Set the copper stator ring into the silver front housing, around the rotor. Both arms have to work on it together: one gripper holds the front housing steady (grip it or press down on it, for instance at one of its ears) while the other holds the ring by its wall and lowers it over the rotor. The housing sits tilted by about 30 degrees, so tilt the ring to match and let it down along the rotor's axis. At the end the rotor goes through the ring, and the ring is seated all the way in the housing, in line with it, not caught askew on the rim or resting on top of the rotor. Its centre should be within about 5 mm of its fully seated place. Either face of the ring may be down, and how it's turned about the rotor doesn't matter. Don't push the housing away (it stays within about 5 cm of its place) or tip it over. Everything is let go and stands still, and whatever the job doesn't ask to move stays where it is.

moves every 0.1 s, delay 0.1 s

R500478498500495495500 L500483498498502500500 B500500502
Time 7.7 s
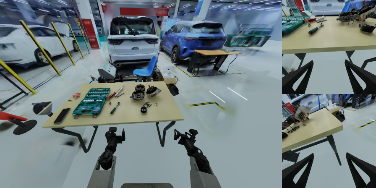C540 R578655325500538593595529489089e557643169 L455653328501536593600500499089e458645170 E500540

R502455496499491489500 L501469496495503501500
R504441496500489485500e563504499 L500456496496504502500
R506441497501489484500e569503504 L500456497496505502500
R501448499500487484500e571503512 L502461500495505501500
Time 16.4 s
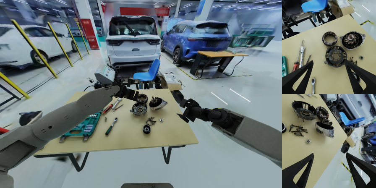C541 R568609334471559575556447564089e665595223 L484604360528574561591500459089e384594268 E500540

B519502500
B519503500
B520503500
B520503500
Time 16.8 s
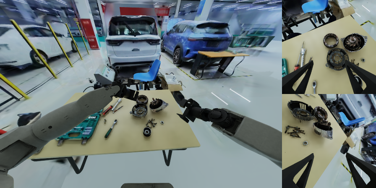C540 R567604341471559575556447564089e665590231 L483599368527574562591500459089e383589275 E500540

B520502500
B520502500
B520502500
B520502500
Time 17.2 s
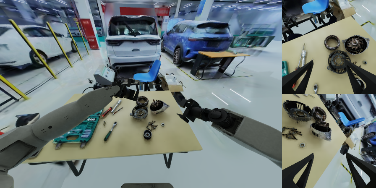C541 R569607340470559575555447564089e667593231 L484602366527574562592500460089e385592272 E500540

B520503500
B520503500
B515502500
B510502500
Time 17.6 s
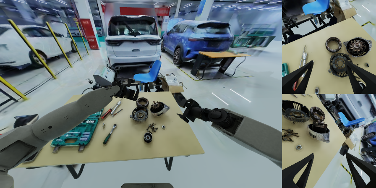C540 R567606340471559575556447563089e663591228 L483600368528574561591500458089e382590275 E500540

B505501500
hold
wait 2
R500505504504494497500 L502508508496499501495
R501509508507488494500 L505515516492499503495
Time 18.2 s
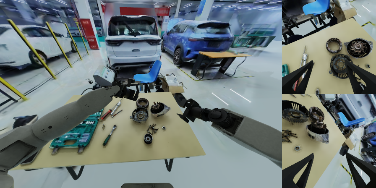C540 R568606338468557575553445564089e667590227 L485602365527575560592500460087e387590273 E500540

R505513510508485491492 L508518521490499504491e516486527
R507510513509486491492 L512514521490500503494e515479529
R505509512509486491491 L507510525491499504491e514471530
R503511511508486491500 L504507530492498504494
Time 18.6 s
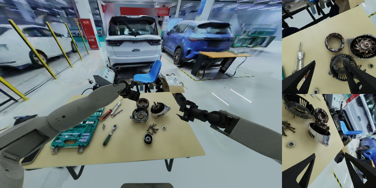C540 R569612342457553574528430566078e670583226 L488613373521586546592499461073e393585283 E500540

R503511511508485492493 L506507528491499504491
R503510511508485492495 L509509525491500504494e518457531
R504511511508486492493 L508511524490500505491e519450532
R503512511508486492495 L508510528490499505494e525444534
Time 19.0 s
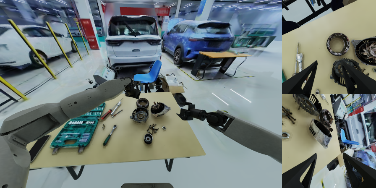C540 R569616345448550570508422562070e670583227 L490619378516592536592499461062e398575291 E500540

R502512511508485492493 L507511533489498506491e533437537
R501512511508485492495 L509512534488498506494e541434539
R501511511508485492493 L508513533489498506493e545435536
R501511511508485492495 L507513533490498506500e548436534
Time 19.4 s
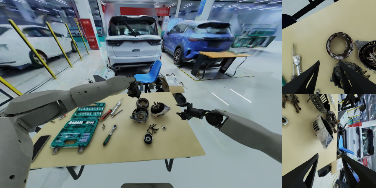C540 R570621349439549563485416551061e669585229 L492626384512596525593498462051e406562299 E500540

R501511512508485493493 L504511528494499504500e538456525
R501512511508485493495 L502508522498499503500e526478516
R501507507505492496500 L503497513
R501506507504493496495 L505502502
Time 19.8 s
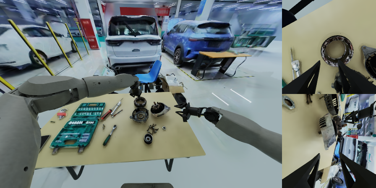C540 R571626353433549556469413539054e667589232 L494629392509597521593499463049e415553306 E500540

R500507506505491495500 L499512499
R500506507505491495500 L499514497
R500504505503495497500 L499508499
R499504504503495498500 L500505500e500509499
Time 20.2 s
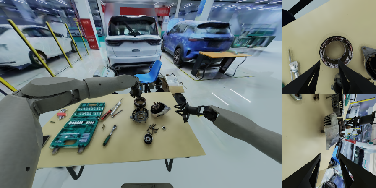C540 R571628354430550551460413530049e665591234 L493634391508598519593500463049e415555306 E500540

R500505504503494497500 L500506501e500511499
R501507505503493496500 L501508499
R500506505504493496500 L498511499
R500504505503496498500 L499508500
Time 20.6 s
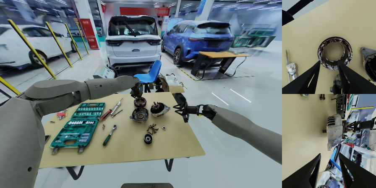C540 R571630356427551546453414521049e664593236 L494635391509598520593499463049e415557306 E500540

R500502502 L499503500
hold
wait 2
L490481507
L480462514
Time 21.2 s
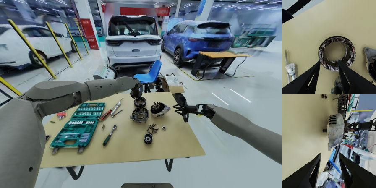C540 R571631356427551546453414520049e663593236 L492637391508598519593499463049e415555305 E500540

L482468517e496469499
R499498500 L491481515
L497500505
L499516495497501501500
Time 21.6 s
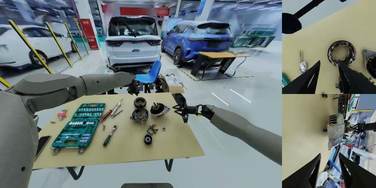C540 R571633356427551546453414520049e663595237 L487630397508597522594500465049e414551305 E500540

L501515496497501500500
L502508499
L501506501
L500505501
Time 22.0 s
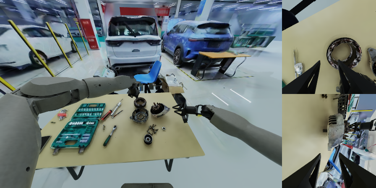C540 R571633356427551546453414520049e663595237 L487636396508598520593499464049e414554306 E500540

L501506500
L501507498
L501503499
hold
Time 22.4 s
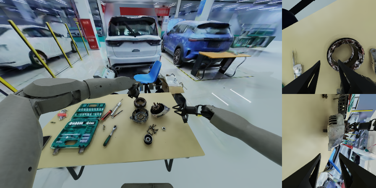C540 R571633356427551546453414520049e663595237 L487639395508598519593499464049e415555306 E500540

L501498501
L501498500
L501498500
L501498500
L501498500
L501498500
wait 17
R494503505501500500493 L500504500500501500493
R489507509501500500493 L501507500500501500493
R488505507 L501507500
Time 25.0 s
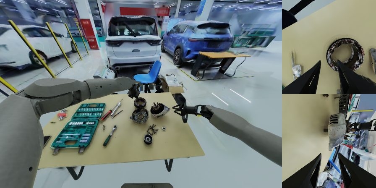C540 R570635358427551546452414519043e662597237 L487639396509598520593499463042e415555306 E500540

R489503506501500501495 L501507499
R492502508501501500495 L500506500
R493501508 L499505500
R493499507 L500505500e500509499
